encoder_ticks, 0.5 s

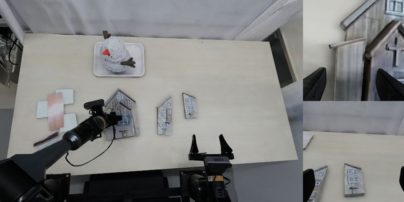R joints 0 1 1 -4 17 -2, 184 -308 210, 97 -3 -25, 0 -100 9, 100. L joints -41 104 -47 17 20 -65, 286 98 54, 31 -11 -95, 16 -97 17, 61. Camera 154 -1 871, 25 -13 -96, -1 -99 13
2049,2065,2054,2005,2239,2029,100,1583,3232,1514,2244,2276,1303,61

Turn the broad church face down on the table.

2049,2065,2054,2005,2239,2029,100,1582,3268,1532,2291,2238,1260,60
